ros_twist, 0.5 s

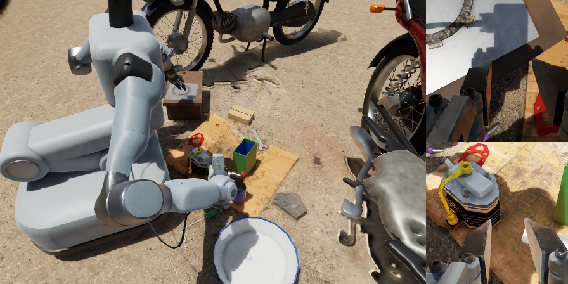R 238 -198 239, 23 78 -58, 95 -30 -2, 29. L 259 407 257, 41 10 -91, 62 -76 20, 32. Camera -20 -871 1109, 24 66 -71, 94 -35 0

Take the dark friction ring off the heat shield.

right_twist: {linear: {x: -0.042, y: 0.102, z: -0.038}, angular: {x: 0.00, y: -0.02, z: 0.68}}
right_gripper: {position: 0.027}
left_twist: {linear: {x: -0.028, y: 0.144, z: 0.015}, angular: {x: -0.20, y: 0.33, z: 0.52}}
left_gripper: {position: 0.032}
